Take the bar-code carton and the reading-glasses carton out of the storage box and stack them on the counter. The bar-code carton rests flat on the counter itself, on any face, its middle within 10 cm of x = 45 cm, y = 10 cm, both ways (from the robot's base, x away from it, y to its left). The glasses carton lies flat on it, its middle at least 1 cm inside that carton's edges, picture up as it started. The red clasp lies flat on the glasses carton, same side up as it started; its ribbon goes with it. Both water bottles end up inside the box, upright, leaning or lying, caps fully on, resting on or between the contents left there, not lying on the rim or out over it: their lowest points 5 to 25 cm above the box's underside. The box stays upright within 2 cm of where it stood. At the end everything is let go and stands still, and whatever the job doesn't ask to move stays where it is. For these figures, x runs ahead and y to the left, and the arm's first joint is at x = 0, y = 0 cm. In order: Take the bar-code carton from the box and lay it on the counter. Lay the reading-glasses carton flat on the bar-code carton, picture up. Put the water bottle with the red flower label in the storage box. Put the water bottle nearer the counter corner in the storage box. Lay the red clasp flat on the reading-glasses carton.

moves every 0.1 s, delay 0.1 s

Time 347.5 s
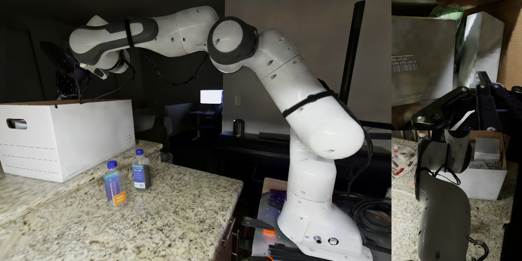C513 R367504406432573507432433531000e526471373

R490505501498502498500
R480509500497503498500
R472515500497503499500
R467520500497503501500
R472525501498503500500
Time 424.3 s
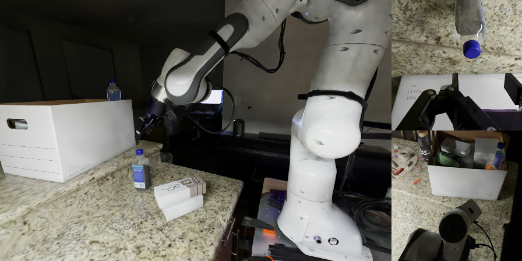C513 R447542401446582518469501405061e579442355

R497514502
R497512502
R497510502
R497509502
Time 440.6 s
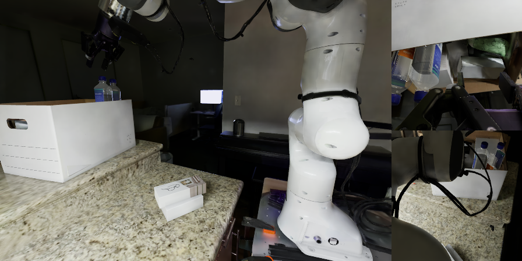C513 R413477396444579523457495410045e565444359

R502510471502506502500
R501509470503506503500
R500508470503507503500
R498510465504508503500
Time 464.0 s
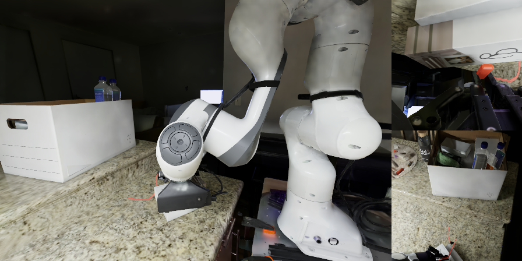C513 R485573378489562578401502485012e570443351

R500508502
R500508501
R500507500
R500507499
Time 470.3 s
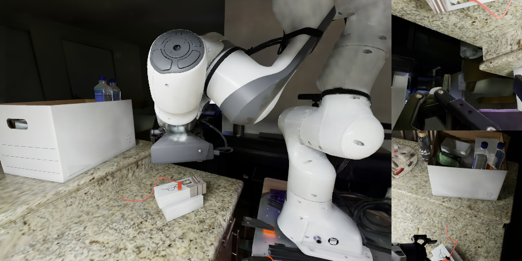C513 R486540373489561578401501485080e595442352

hold
hold
hold
hold
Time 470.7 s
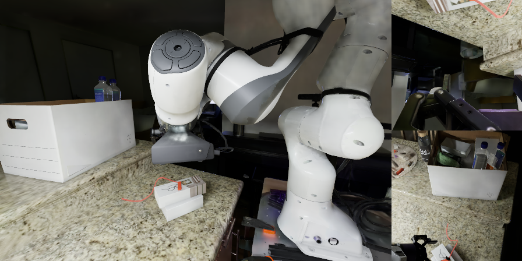C513 R486540373489561578401501485080e596442352

hold
hold
hold
hold
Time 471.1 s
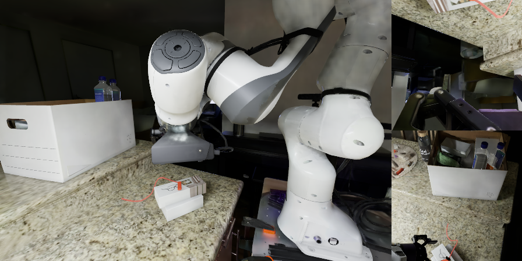C513 R486540373489561578401501485080e596442352

hold
hold
hold
hold
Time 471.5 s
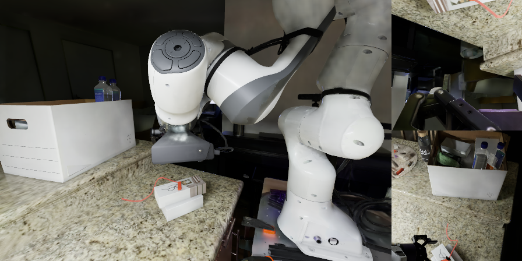C513 R486540373489561578401501485080e596442352

done
